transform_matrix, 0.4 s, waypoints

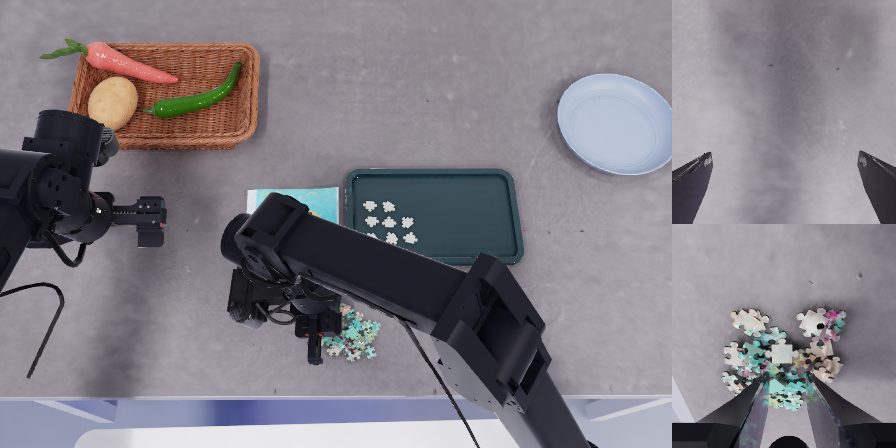R 221 -17 38, -11 -27 -96, 99 -6 -10, 22. L 312 264 139, 24 0 -97, -1 -100 0, 87. Camera -4 -3 848, 41 -2 -91, -3 -100 1
right matrix: 0.029 0.993 -0.113 0.221 0.961 -0.059 -0.271 -0.017 -0.276 -0.101 -0.956 0.038; gripper: 0.022
left matrix: 0.972 -0.011 0.235 0.312 -0.011 -1.000 -0.002 0.264 0.235 -0.001 -0.972 0.139; gripper: 0.087

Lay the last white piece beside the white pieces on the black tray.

right matrix: 0.013 0.993 -0.116 0.215 0.953 -0.047 -0.298 -0.025 -0.301 -0.106 -0.948 0.020
left matrix: 0.972 -0.011 0.236 0.312 -0.011 -1.000 0.000 0.264 0.236 -0.003 -0.972 0.139; gripper: 0.088
